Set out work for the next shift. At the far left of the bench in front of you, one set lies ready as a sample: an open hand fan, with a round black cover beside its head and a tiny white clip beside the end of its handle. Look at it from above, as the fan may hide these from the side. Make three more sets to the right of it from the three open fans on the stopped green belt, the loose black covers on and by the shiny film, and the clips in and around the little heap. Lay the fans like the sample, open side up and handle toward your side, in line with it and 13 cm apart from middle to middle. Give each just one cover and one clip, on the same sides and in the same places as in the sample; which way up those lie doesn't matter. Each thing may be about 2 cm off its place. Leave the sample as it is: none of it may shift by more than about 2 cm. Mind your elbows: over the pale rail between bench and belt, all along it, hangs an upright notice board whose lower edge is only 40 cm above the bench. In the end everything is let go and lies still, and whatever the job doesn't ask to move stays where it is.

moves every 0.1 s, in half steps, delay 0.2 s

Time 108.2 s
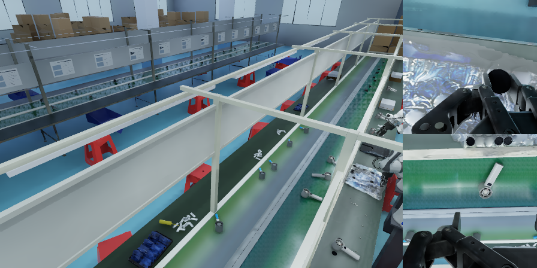C530 R883771710463589527437497422088e990725606 L890860649501600502447502415028e878702584

L496494498
L499496498
hold
hold
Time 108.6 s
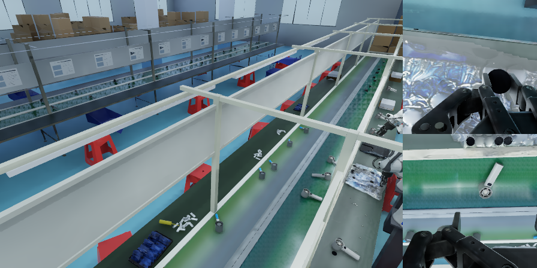C530 R883771710463589527437497422088e990725606 L889859648501600501446501416028e879702583

hold
hold
L482492493497500500490
L466480488493500500490
L443466481490500500490
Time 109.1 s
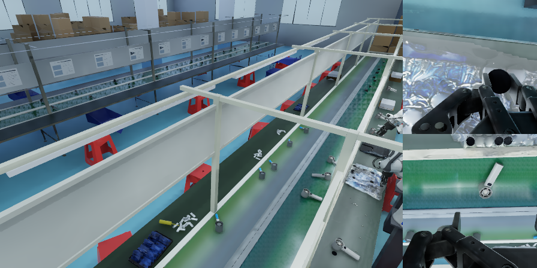C530 R883771710463589527437497422088e990725606 L889859648501600500446501416028e879701582

L429454479490500500490
L420446478490500500490
L416444476490500500490
L415446474490500500490
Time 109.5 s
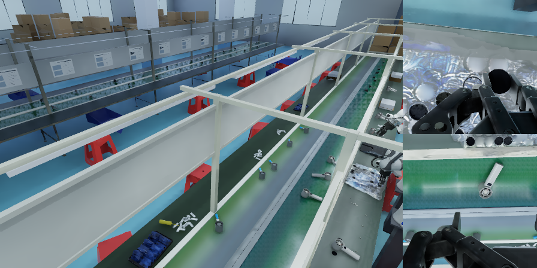C530 R883771710463589527437497422088e990725606 L881855645502600494446496416028e879700577

L415450474492500499490
L415456474492500499490
L412462474493500498490
L408474475
